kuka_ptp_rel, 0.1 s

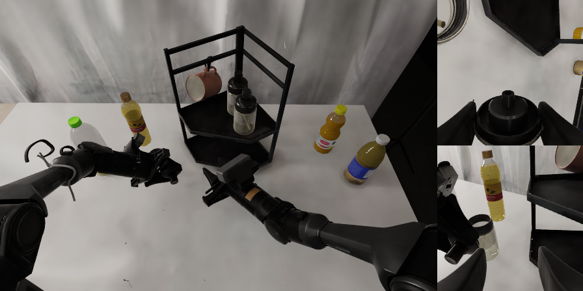R joints 48 100 -45 2 -39 2, 347 43 184, 71 67 -22, 68 -73 -6, 46. L joints 2 100 -57 -63 53 29, 364 168 128, 28 -67 -68, 15 -67 73, 55. Camera 2 1 717, 62 5 -79, 5 -100 -3

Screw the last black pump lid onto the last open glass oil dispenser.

R: PTP_REL {A1 1.44, A2 0.96, A3 0.17, A4 2.12, A5 -2.26, A6 -1.64}
R: GRIP(45.4)
L: PTP_REL {A1 -0.76, A2 -0.18, A3 -0.40, A4 -0.11, A5 -0.74, A6 -2.68}
L: GRIP(50.0)
